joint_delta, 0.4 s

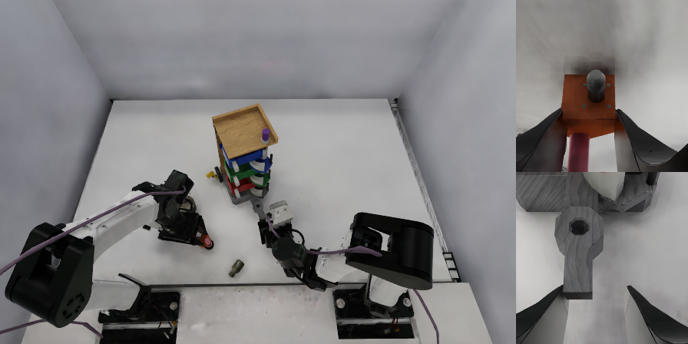R joints 70 99 19 61 47 14, 227 -33 48, 91 35 -24, 36 -93 2, 36. L joints -25 80 41 -49 9 -100, 174 158 38, -3 -17 -99, 97 -24 2, 31. Camera -109 9 852, 53 -2 -85, -2 -100 1

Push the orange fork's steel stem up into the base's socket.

R497515520521488486501 L494468557424496488469
